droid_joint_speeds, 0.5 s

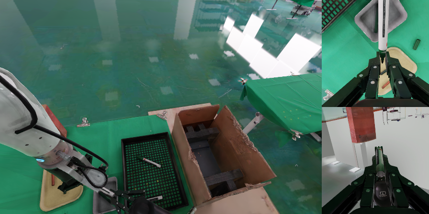R joints 30 -59 -70 53 19 -56 102, 335 50 202, 57 81 -9, -80 58 12, 13. L joints -114 75 100 -73 88 80 -21, 397 137 205, 1 2 -100, -82 58 0, 9. Camera 221 -57 778, 63 -18 -75, -19 -98 7

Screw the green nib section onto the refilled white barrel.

[0.08, 0.02, -0.24, 0.01, 0.26, -0.04, 1.02, 1.00, 0.00, 0.00, 0.01, 0.00, 0.01, 0.00, -0.01, 1.00]
